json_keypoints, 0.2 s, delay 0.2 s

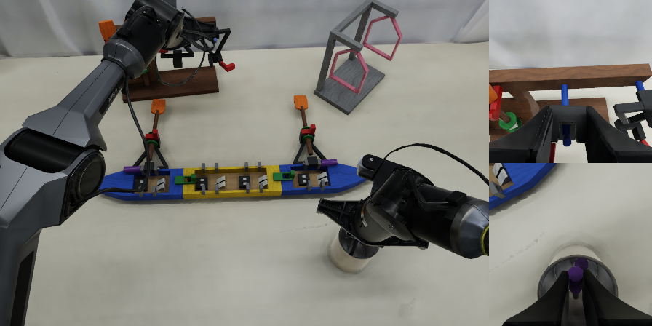R 232 -204 93, 23 -9 -97, -38 -92 0, 11. L 609 125 174, 69 4 -73, 5 -100 -1, 27. Camera -12 7 713, 52 -2 -85, -2 -100 2
{"right": {"points": [205.1, -192.8, 209.0, 238.4, -189.5, 92.7, 226.4, -218.5, 92.7]}, "left": {"points": [526.8, 119.7, 261.6, 610.4, 100.9, 174.3, 607.9, 148.2, 174.5]}}

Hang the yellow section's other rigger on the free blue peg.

{"right": {"points": [203.7, -193.4, 203.9, 234.2, -194.9, 87.4, 226.6, -213.4, 87.3]}, "left": {"points": [528.0, 120.6, 258.2, 611.3, 107.4, 171.0, 609.4, 143.5, 171.2]}}
